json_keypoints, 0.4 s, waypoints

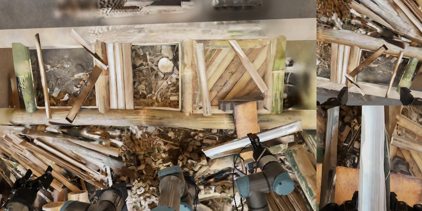R 257 -602 274, 34 10 -93, 93 10 35, 53. L 372 272 596, 49 0 -87, 0 100 0, 87. Camera 586 -403 1446, -7 17 -98, -21 -97 -15
{"right": {"points": [215.9, -614.5, 385.8, 223.0, -605.8, 261.0, 290.8, -598.7, 286.5]}, "left": {"points": [313.8, 272.1, 701.1, 372.3, 325.5, 596.1, 371.8, 218.2, 596.2]}}

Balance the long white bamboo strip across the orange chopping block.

{"right": {"points": [215.9, -614.9, 350.8, 241.3, -604.0, 232.9, 272.3, -600.8, 244.5]}}
